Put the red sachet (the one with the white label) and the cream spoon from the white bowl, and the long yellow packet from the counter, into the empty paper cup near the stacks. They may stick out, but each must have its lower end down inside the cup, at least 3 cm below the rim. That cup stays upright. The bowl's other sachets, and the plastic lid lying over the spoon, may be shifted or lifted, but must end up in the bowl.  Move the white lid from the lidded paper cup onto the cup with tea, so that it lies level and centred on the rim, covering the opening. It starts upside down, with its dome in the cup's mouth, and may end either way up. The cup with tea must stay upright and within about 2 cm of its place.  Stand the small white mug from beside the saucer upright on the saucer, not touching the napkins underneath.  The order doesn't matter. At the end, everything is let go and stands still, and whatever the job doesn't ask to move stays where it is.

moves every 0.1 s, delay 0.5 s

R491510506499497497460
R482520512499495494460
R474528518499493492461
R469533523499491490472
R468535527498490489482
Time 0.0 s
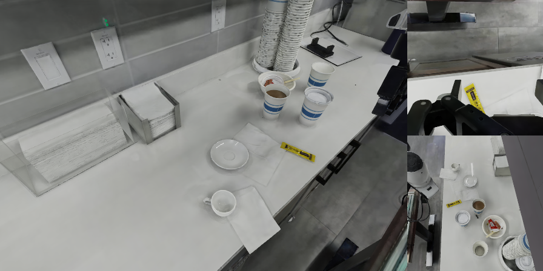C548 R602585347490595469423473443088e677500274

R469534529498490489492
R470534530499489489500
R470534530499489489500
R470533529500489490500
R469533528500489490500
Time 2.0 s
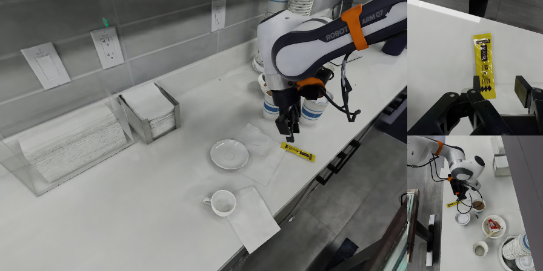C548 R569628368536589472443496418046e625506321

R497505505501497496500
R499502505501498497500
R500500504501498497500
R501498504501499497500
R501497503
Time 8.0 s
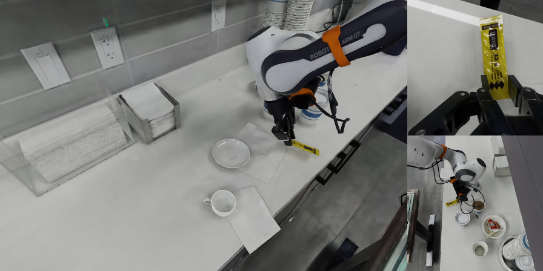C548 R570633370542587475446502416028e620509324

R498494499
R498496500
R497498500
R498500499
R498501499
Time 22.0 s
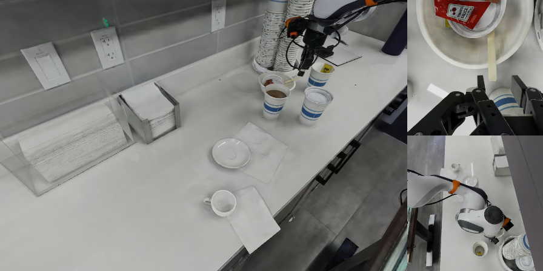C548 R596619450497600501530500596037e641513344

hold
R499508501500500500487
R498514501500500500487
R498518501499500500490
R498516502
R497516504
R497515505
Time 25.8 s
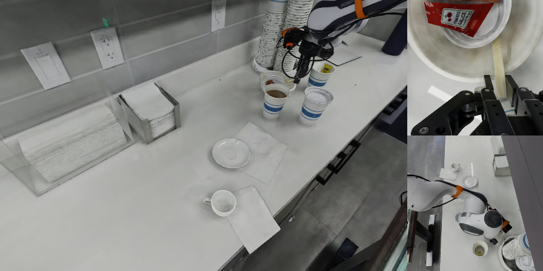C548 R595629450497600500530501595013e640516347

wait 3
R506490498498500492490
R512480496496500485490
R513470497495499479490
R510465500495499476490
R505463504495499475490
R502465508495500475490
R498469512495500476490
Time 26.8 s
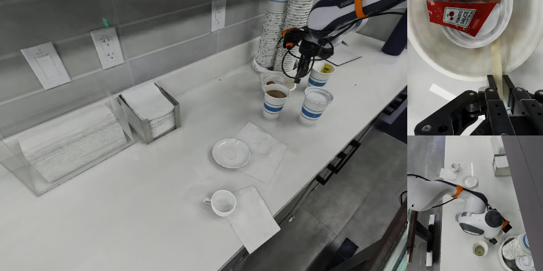C548 R597627448502600497530502595013e638517347

R496472515495500476490
R496484517497499483490
R496495518499499490490
R498503517501500495490
R501504514
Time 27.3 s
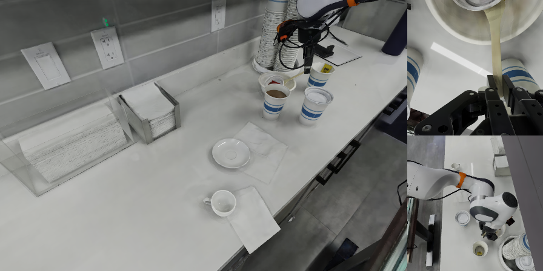C548 R601611444532594489530502595013e631520347

R502503511
R501502509
R500502506
R500502504
R499502502
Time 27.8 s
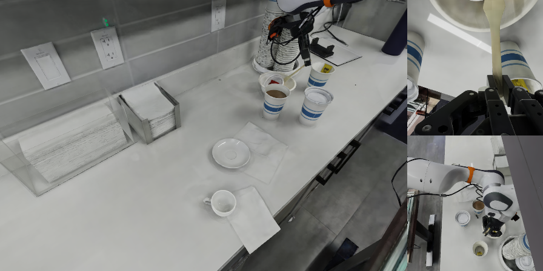C548 R599607446544588485530501595013e624528352

hold
hold
hold
hold
hold
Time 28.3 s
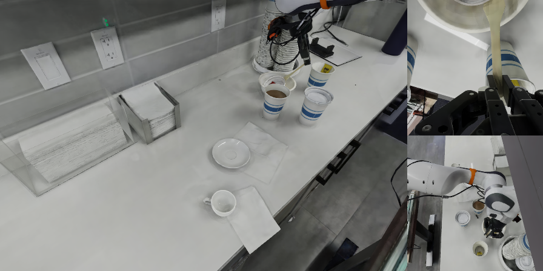C548 R600607449546588487530499595013e624531353

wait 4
R509478500
R516456501
R523447503499493498490
R527447504498485495490
R528456504497480492490
R528466502496477490490
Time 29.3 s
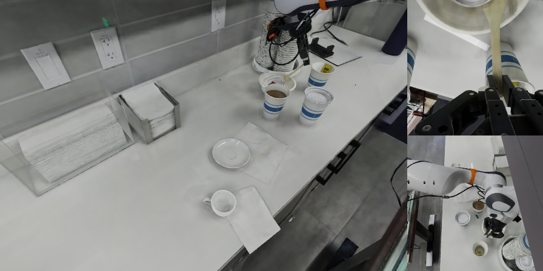C548 R599607449546588487530499595013e624530353

R528474500496475489490
R529477498497474488490
R530478498498474488490
R533478497499473489490
R536480496499478491490
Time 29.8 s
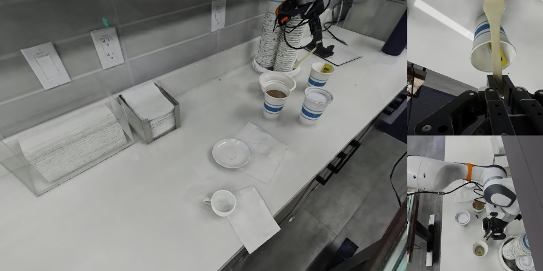C548 R608589452553584493516498599013e625526350

R539483495499482493490
R534500492499488496490
R526516492499492499490
R516532491499494500490
R509540492499495500490
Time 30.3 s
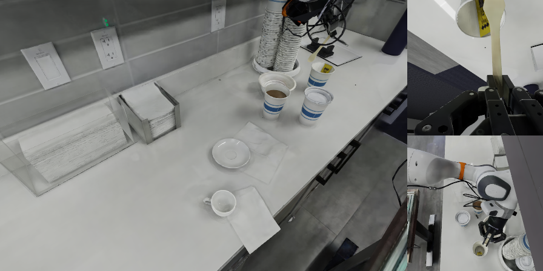C548 R617580455566575510487499599013e628518344

R504544493500497501490
R502544493
R502541495
R502537497
R502532498
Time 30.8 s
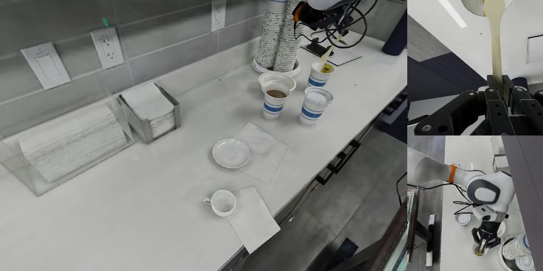C548 R625584454567572515478501597013e632512339

R502522500
R502518500
R502516501
R502515501
R502516501
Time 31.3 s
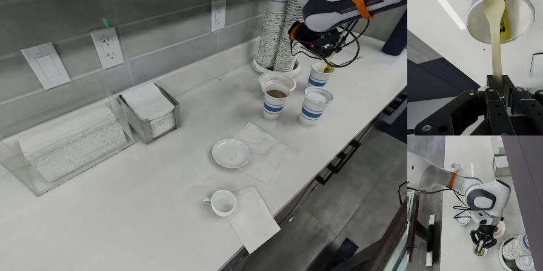C548 R624597452567573515477502597013e632513339

R502516501
R502516501
R502515501
R502513501
R503509501
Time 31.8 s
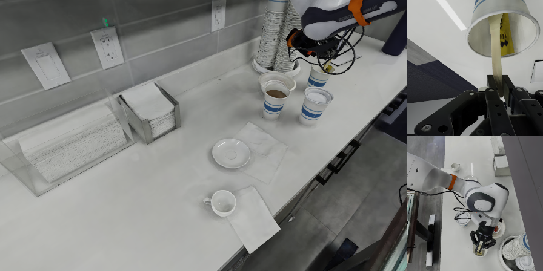C548 R624602451567573515477502597013e631514340

R503507501
R503505501
R503505501
R502505501
R502504500
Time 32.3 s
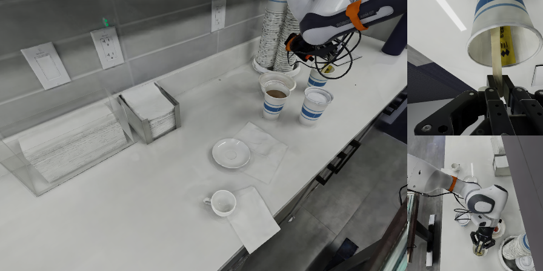C548 R624606451567573515477502597013e631514341

R501502499
hold
R500498498
R500497499
R500497499
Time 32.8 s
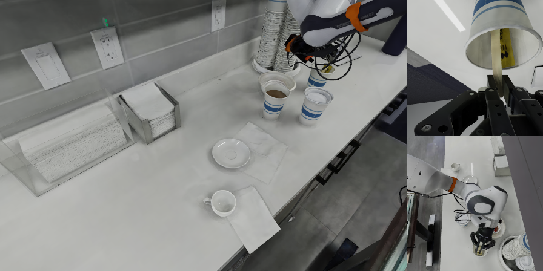C548 R624607452566573516477501597013e631514341

R501497499
R501498499
hold
hold
hold
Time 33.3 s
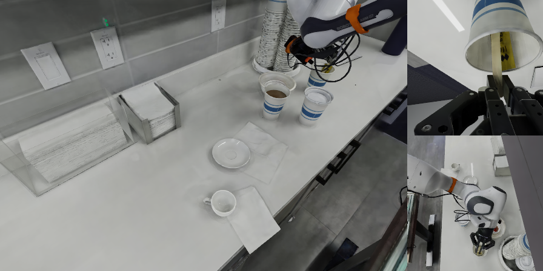C548 R624607452566573516476500597013e630514341

hold
hold
R500501500500500500534
R500501500500500500534
R500500500500500500533
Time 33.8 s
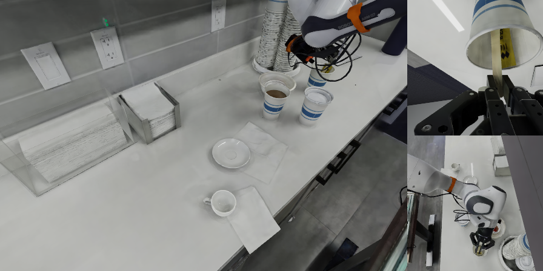C548 R625607451566573516476500597013e631514340

R500500500500500500523
R500500501500500500514
hold
hold
hold
hold
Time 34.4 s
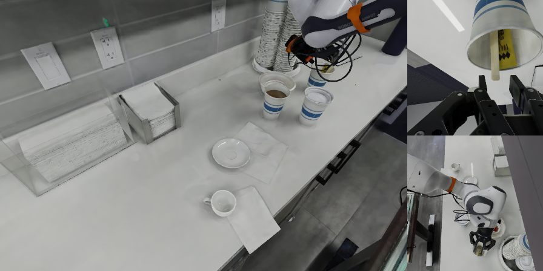C548 R625607451566573516476500597043e631514340

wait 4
R488487499499497502500
R477473497499495503500
R463477495498492506500
R453485492497489508500
R449498489496488510500
R462505490495491508500
R465513489494491509500
R464517489494490509500
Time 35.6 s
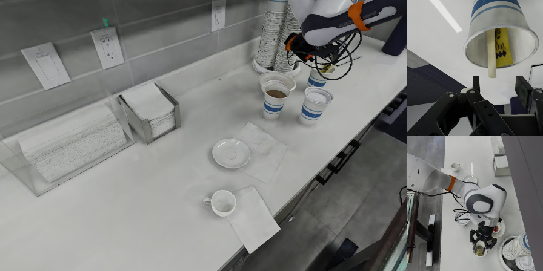C548 R620603452564574519473498596047e631513339

R458520489494488511500
R468515489494491508500
R467516488494491508500
R464519489493490509500
R458523488493488511500
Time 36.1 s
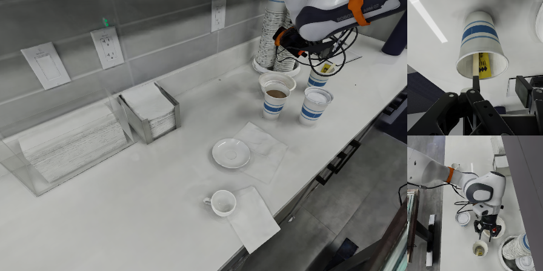C548 R605602450554580526461497592047e630511336

R468519490494491508500
R468523491493491508500
R466527492493490508500
R464531493492489509500
R470527494493491508500
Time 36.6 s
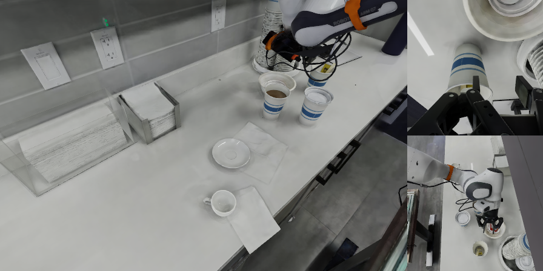C548 R591608448542586530449495586047e629511336

R477528495493493507500
R483526496493494506500
R486526497494494506500
R488524497494494506500
R489521497494495505500
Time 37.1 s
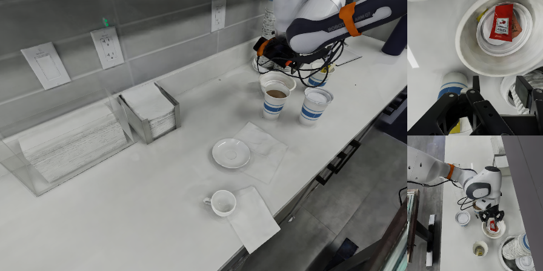C548 R579615445531590530439494579047e628512337

R490518496495496505500
R491516497495497504500
R491515496495497504500
R492515496495497504500
R492515497495497504500
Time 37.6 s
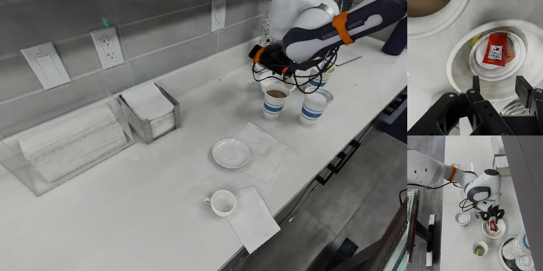C548 R575622445525592529434494575047e627514339

R494513497495498503500
R496510497496499503500
R496508497496499503500
R496507498496499502500
R497507497496500502500
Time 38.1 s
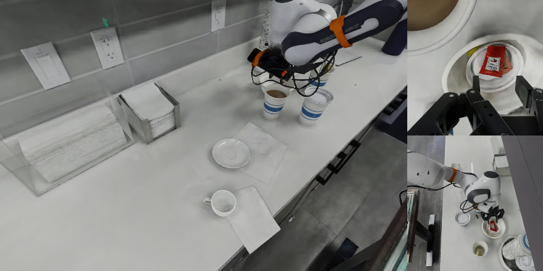C548 R572625445521593529432493573047e627515340

R497507497496500502500
R498505498497500502500
R499504500
R499501501
R498500502
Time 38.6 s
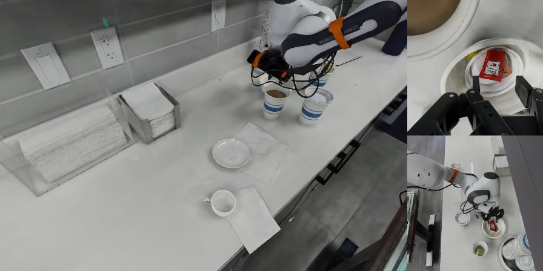C548 R572626444520594528431493572047e627516341

R498499502
R498499502
R499500502
hold
hold
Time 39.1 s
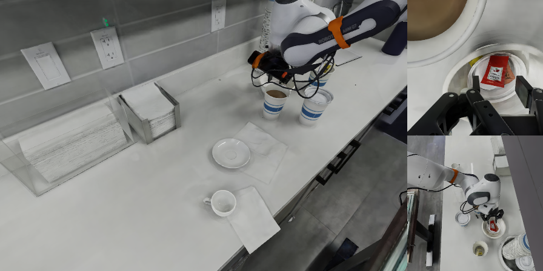C548 R572628443519595525431494572047e627516341

hold
hold
hold
hold
R497500499498503494488
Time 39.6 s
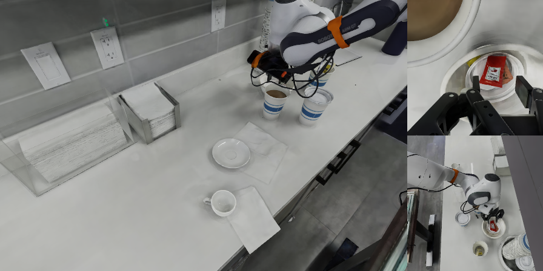C548 R571628444518595525431494572047e627517342

R493502498496506488488
R492506498496506488491
R490510500498505492500
R495514503500504495500
R501514503501504496500
R505512503502504497500
R504509502502503497500
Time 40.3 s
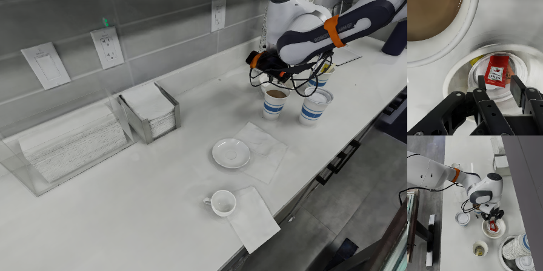C548 R571628443525594521432501573035e625519343

R502507502503503498500
R501506502503503498500
R501507502503503498500
R501505502503502498500
R500503503503502498500
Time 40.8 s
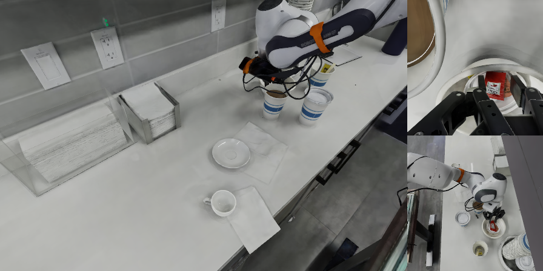C548 R569634443528594519433505574035e622523346

R500501503504502498500
R501500503504502498500
R501499503504502498500
R501499503504502498500
R501499502503502498500
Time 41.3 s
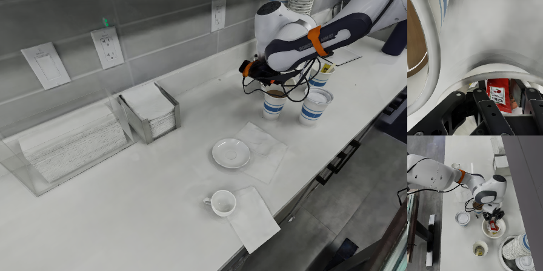C548 R569636443528594518433505574035e621524346

hold
hold
R502500501
hold
hold
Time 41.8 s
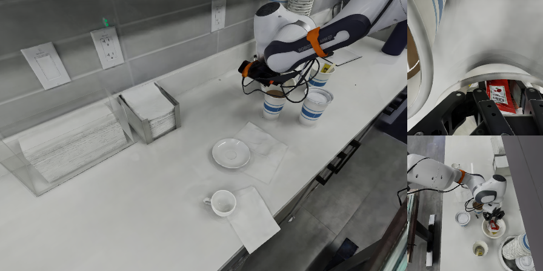C548 R569636443529594520435504576035e620525346

hold
hold
hold
R501492501500497501500
R503484503501494501500
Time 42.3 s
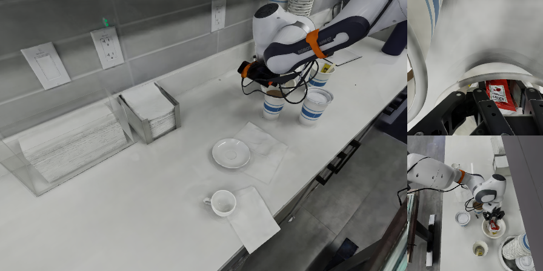C548 R569636444530593521435504576035e620525346

R505483505501491502500
R508483505501489502500
R511486503501488502500
R513489500500487502500
R512492497500488502500
R510493494499491502500
R508494492499494501500
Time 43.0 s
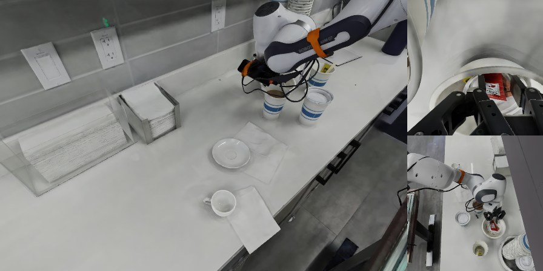C548 R569634446528593524432502573035e621524346

R506494491499496501500
R505494491499496501500
R505494492499496501500
R505495492
R504496494
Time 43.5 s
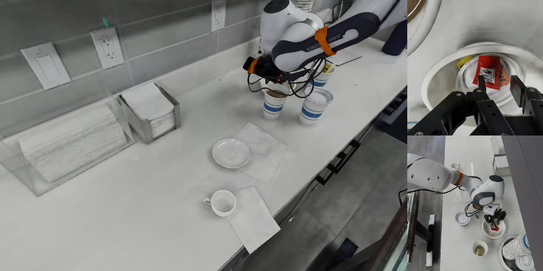C548 R571632449524593528425499567035e623522345

R502498496
hold
hold
R498502501
R499502502
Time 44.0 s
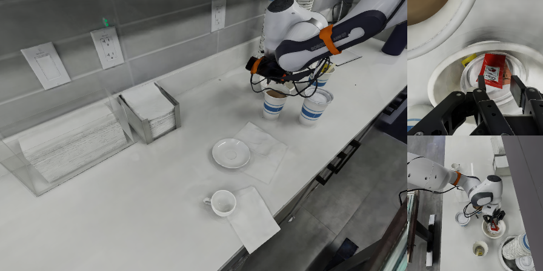C548 R572631447523593528423499564035e624520344

R499502502
R499502502
R499502502
R498502502
R498502502
R498502502
R499506504501500503500
R500510505502499505500
R501512504503498506500
R503510501502499504500
R504509499
R503507498
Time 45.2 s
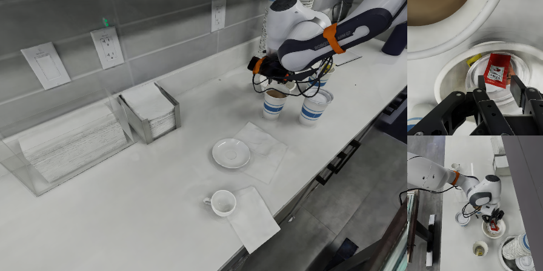C548 R572631446522593528423499563035e626519343

R502508499
R502509499
R502507500
R503504500
R503504500
